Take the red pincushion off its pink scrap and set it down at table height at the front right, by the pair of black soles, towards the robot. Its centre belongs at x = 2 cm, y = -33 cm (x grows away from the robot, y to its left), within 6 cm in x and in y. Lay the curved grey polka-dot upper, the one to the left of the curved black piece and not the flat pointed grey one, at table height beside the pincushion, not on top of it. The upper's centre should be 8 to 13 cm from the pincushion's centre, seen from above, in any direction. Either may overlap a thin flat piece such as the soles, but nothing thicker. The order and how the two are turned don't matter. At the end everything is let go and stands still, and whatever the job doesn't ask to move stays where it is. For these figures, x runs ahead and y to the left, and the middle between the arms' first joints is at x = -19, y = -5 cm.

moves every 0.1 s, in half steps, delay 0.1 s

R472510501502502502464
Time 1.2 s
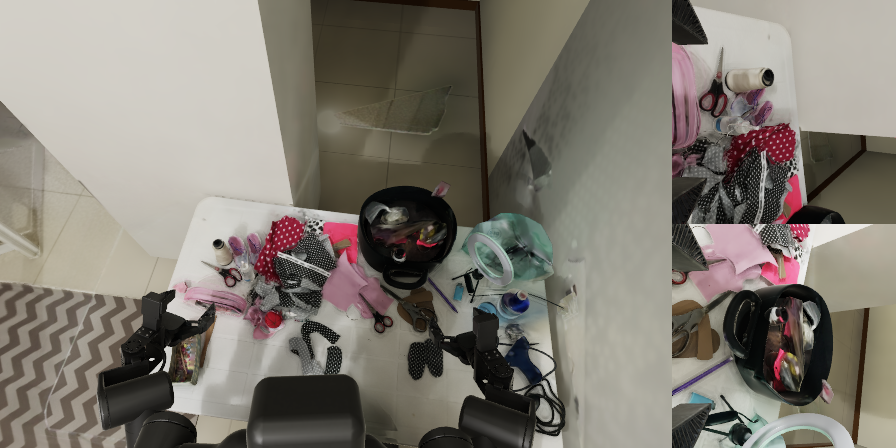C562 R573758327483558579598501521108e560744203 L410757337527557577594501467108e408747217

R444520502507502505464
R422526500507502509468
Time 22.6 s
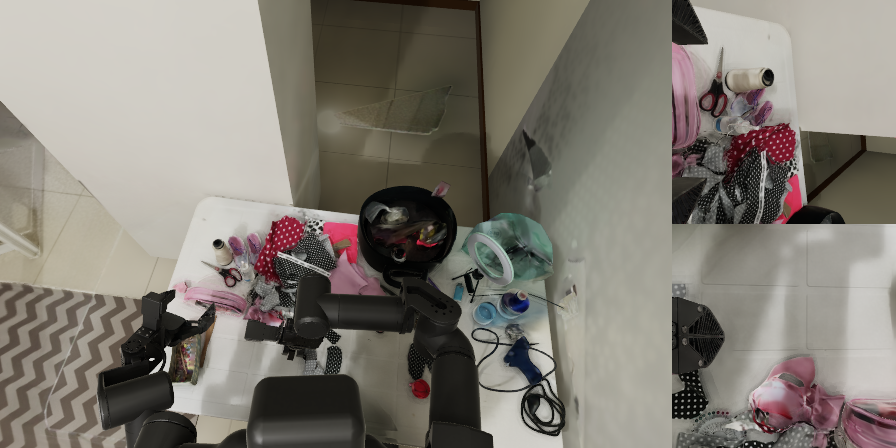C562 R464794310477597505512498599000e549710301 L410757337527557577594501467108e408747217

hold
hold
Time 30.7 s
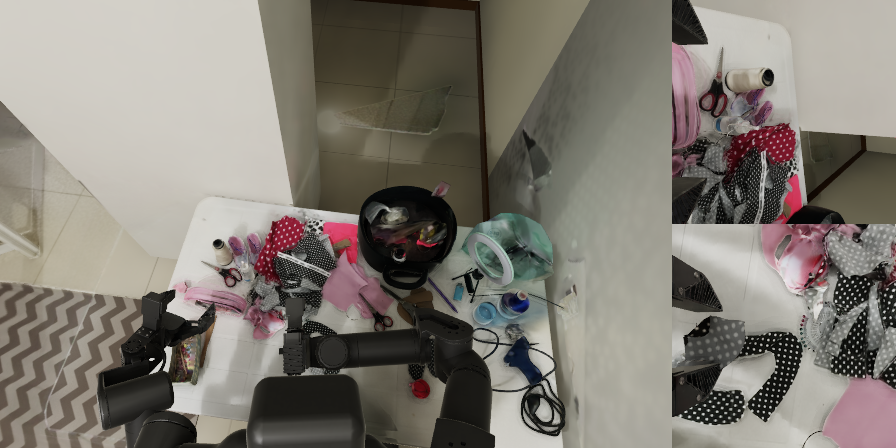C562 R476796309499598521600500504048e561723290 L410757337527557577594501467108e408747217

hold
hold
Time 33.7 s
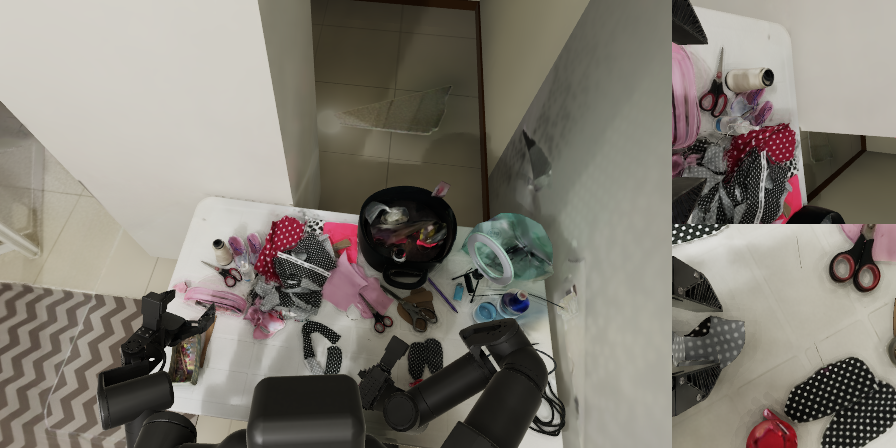C562 R529807287511598516582500443048e588706286 L410757337527557577594501467108e408747217

R523530530
R512516517
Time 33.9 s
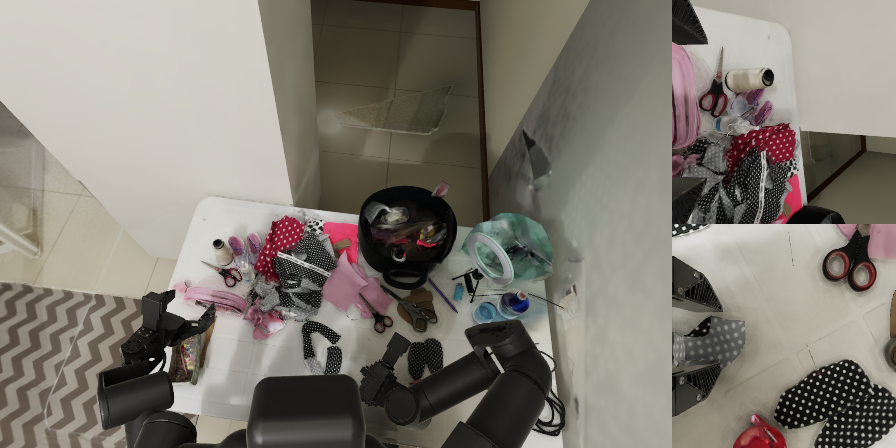C562 R531809290511598516582500443048e589706285 L410757337527557577594501467108e408747217

R512508515
R512508517
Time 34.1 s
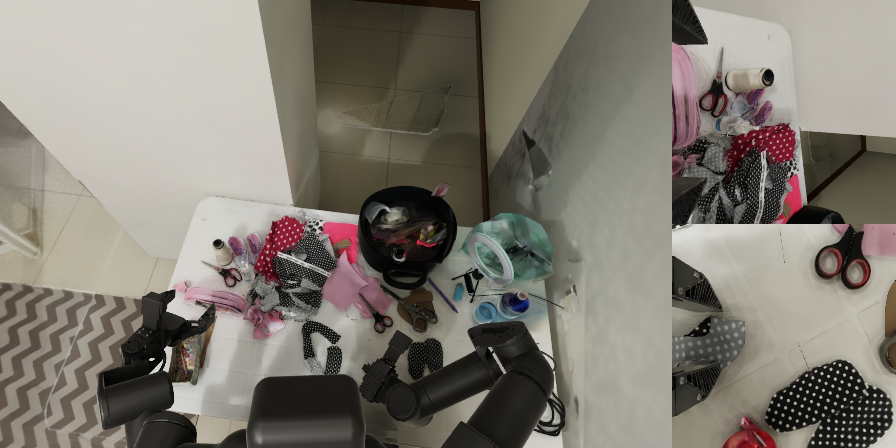C562 R532811292511598516582500443048e590705284 L410757337527557577594501467108e408747217

R514506523
R512504519
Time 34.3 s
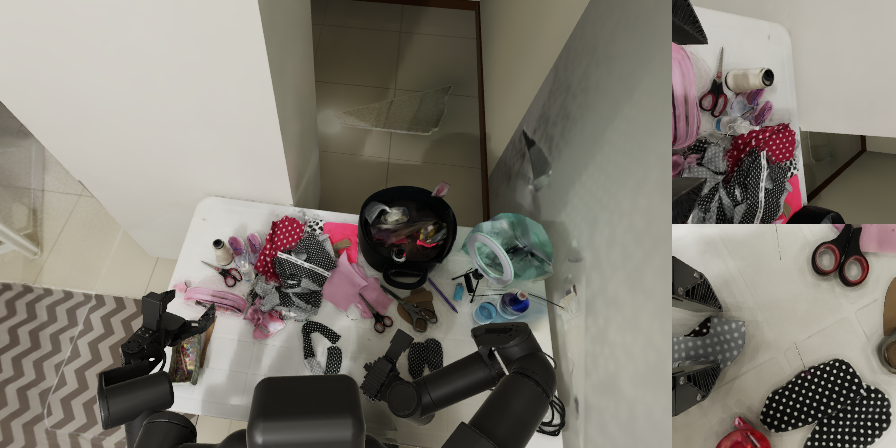C562 R533812293511598516582500443048e591705283 L410757337527557577594501467108e408747217

R510504517
R510504515
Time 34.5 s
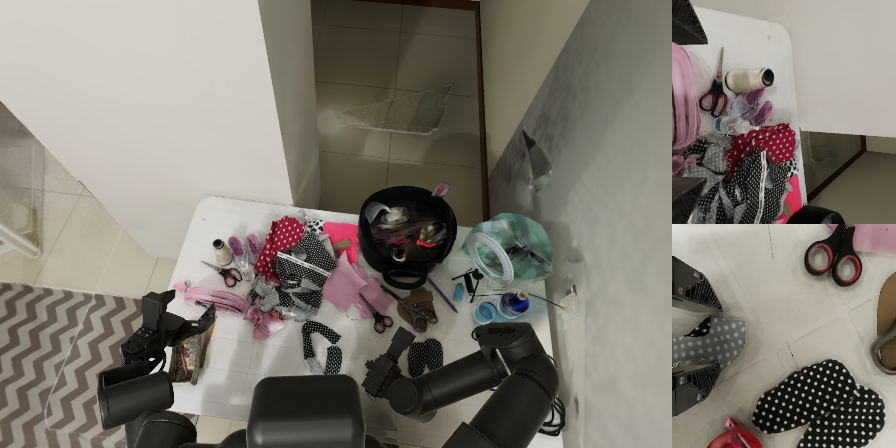C562 R534812294511598516582500443048e592704283 L410757337527557577594501467108e408747217

R510502515
R510502515
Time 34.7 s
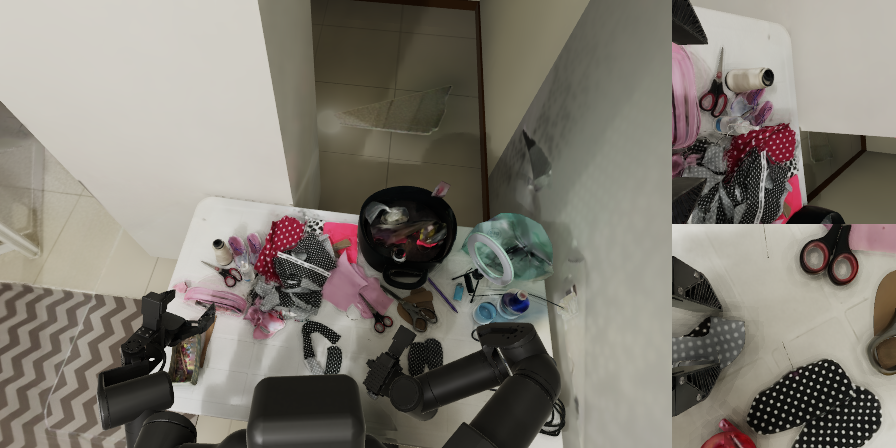C562 R535812295511598516582500443048e592704283 L410757337527557577594501467108e408747217

R507502513
R503502510
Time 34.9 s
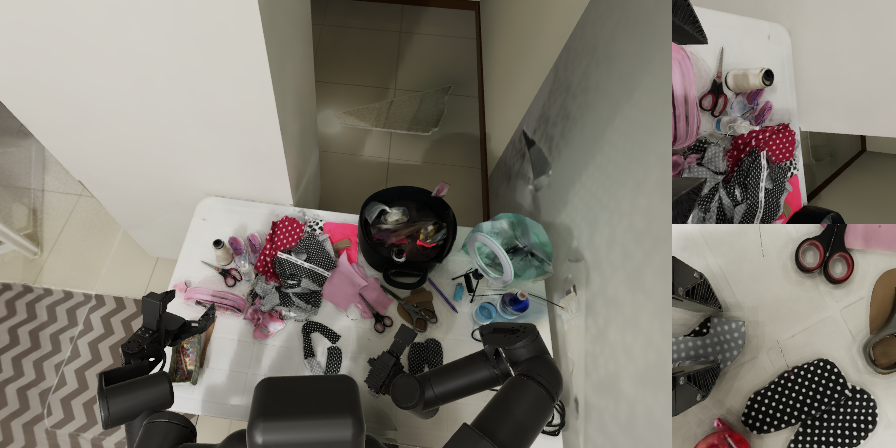C562 R536813296512598516582500443048e593703282 L410757337527557577594501467108e408747217

R501502506
hold
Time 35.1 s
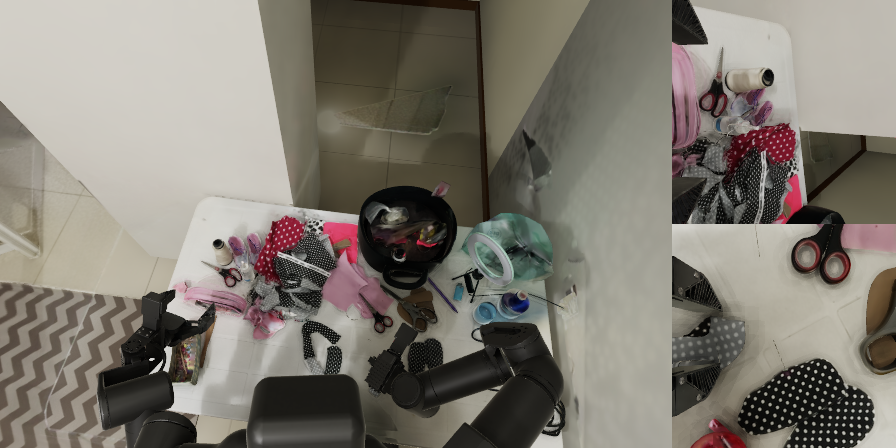C562 R536813297512598516582500443048e593703282 L410757337527557577594501467108e408747217

hold
hold
R498496502502500500520
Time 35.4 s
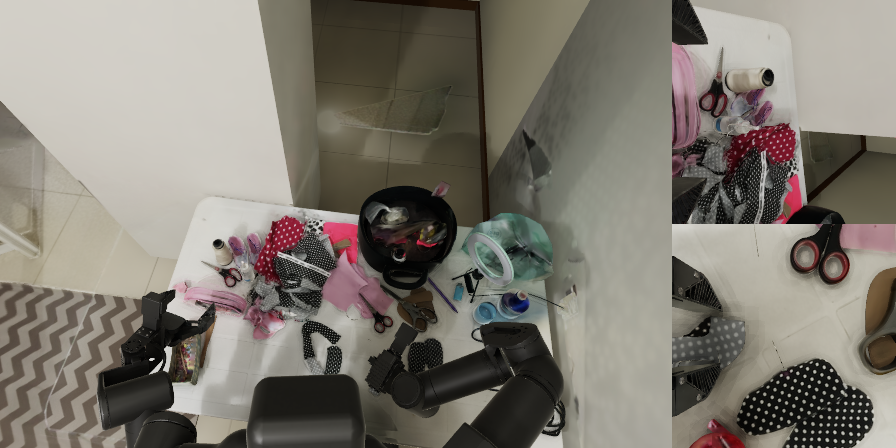C562 R536813297512598517582500443048e593703282 L410757337527557577594501467108e408747217

R498494502500500500520
R500476498500500500516
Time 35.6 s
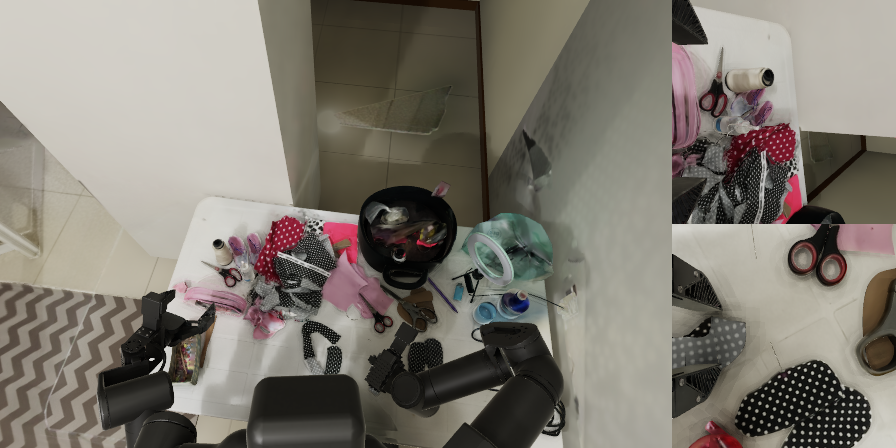C562 R536813297512598517582500443055e593703282 L410757337527557577594501467108e408747217

R500460498500500500506
R501428506
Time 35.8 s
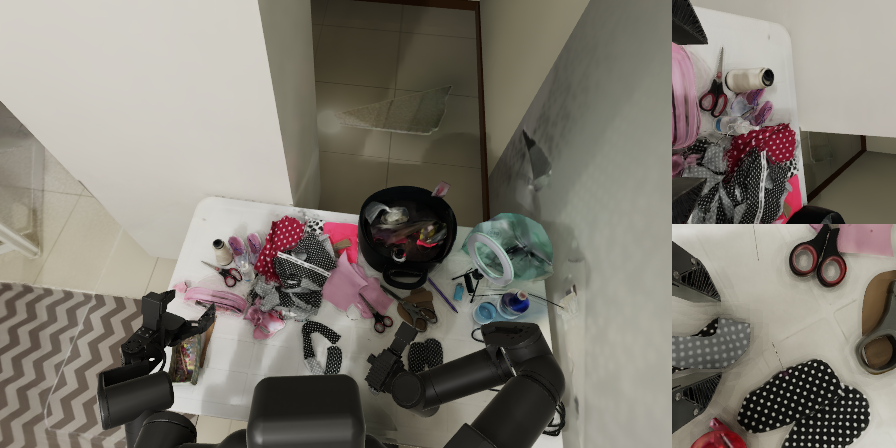C562 R536810297512598517582500443066e594701282 L410757337527557577594501467108e408747217

R505404510
R505392528
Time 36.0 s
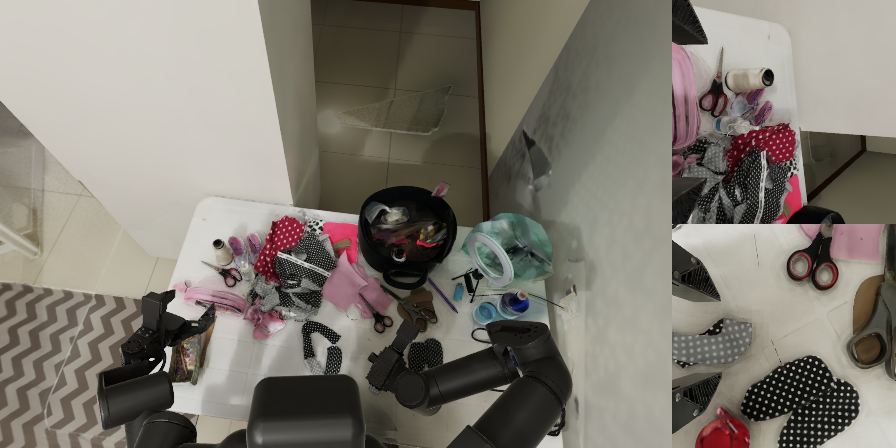C562 R536802297512598516582499442066e596697282 L410757337527557577594501467108e408747217

R504392540e537444472
R502402562e528450477
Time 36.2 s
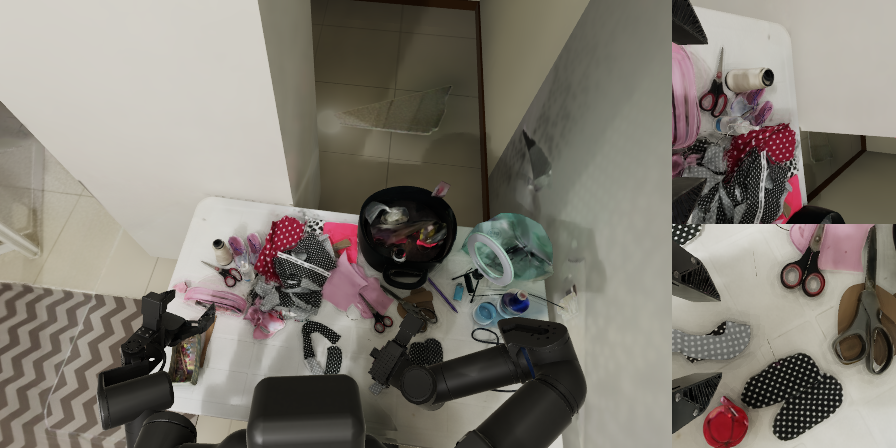C562 R537792299512598515582499443066e599691280 L410757337527557577594501467108e408747217

R501414574
R501448554
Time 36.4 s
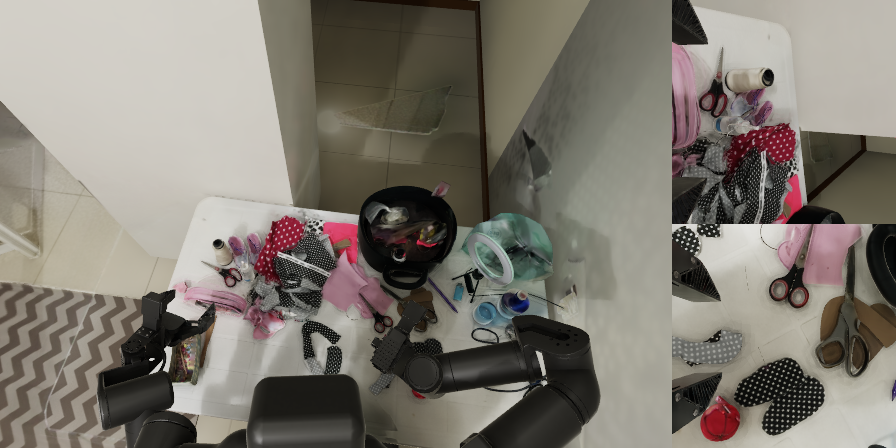C562 R537783304512598515582499443066e602687278 L410757337527557577594501467108e408747217

R503478528
hold
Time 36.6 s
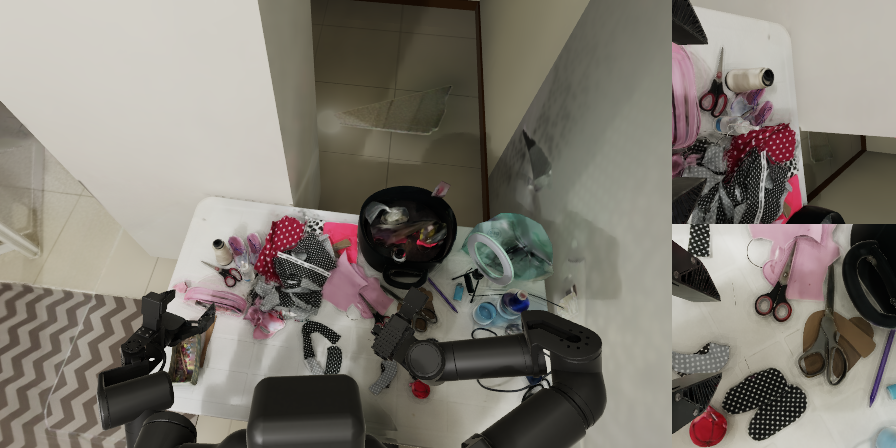C562 R537779309511598517582501443066e602684277 L410757337527557577594501467108e408747217

hold
hold
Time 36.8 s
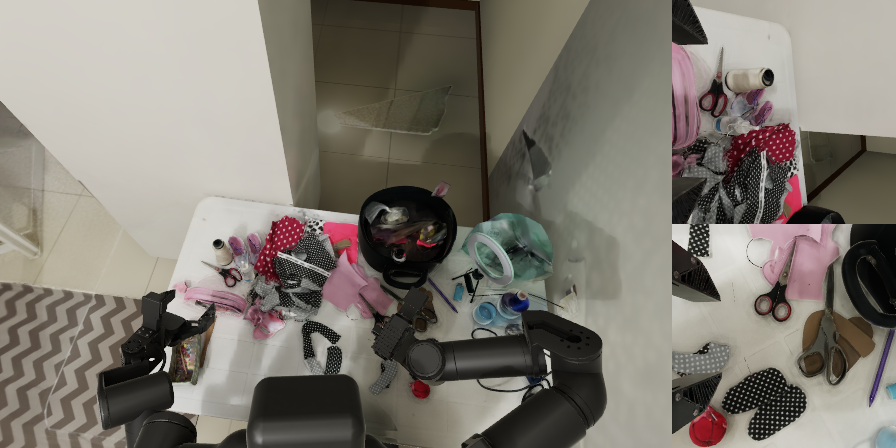C562 R537779309511598517582501443066e603684277 L410757337527557577594501467108e408747217

hold
hold
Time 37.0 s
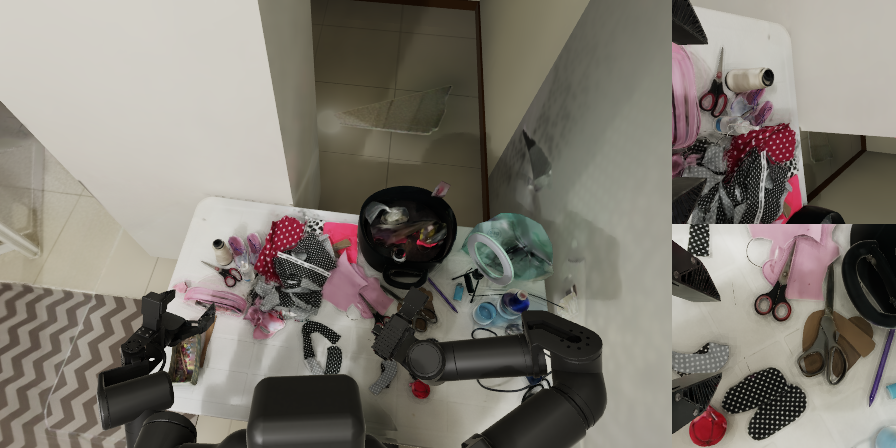C562 R537779309511598517582500443066e603684277 L410757337527557577594501467108e408747217

hold
hold
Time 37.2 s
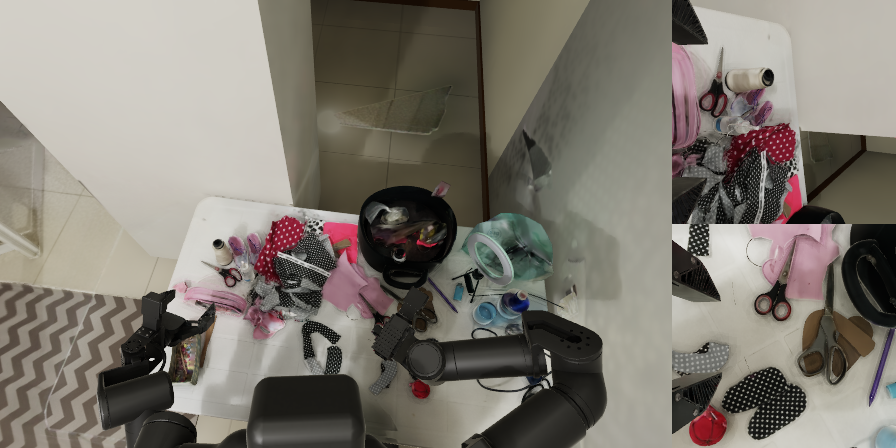C562 R537779309511598517582500443066e603684277 L410757337527557577594501467108e408747217

hold
hold
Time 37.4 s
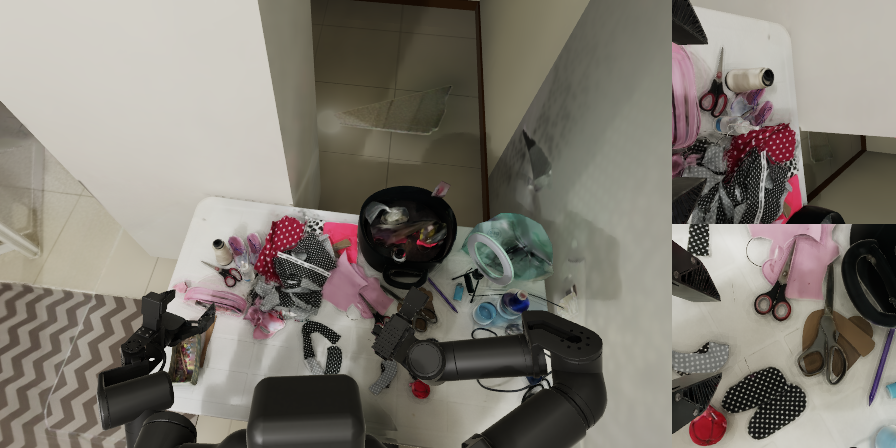C562 R537779309512598517582500443066e603684277 L410757337527557577594501467108e408747217

hold
hold
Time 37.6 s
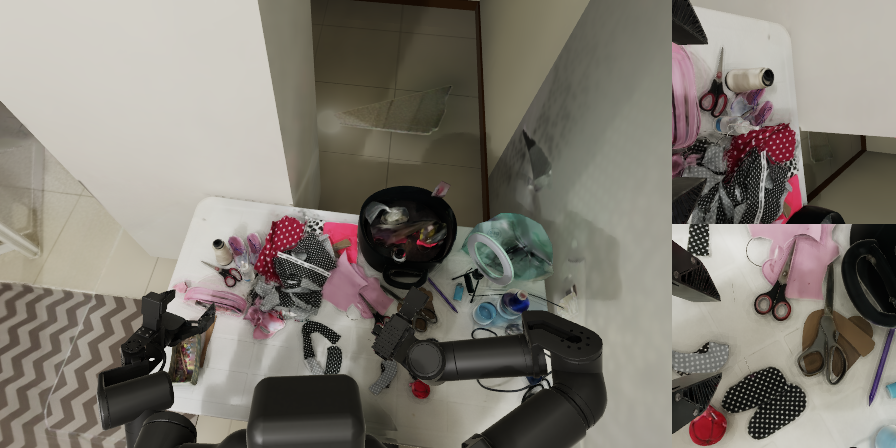C562 R537779309512598517582500443066e603684277 L410757337527557577594501467108e408747217

hold
hold
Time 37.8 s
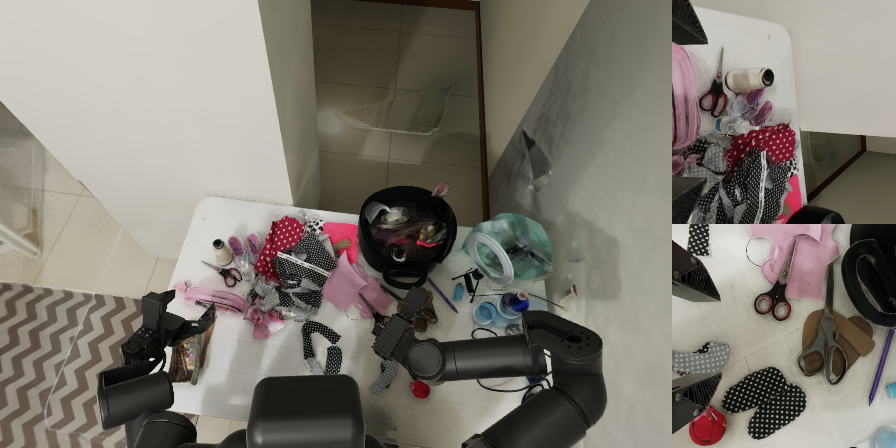C562 R537779309512598517582500443066e603684277 L410757337527557577594501467108e408747217

done
